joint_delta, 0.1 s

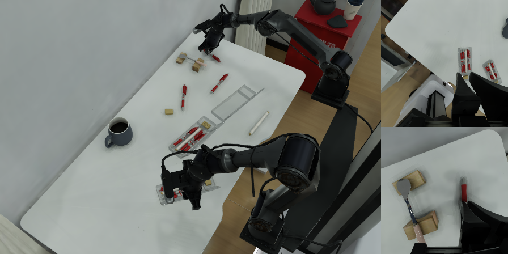R joints -11 165 -130 -6 42 14, 565 -419 21, 27 -10 -96, -34 -94 1, 10. L joints 8 76 -30 2 32 -39, 233 338 217, 25 3 -97, 67 -72 15, 24. Camera -26 742 1232, 30 -50 -82, -86 -51 0

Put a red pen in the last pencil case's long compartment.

R512399619508482462490 L500500500500500500501
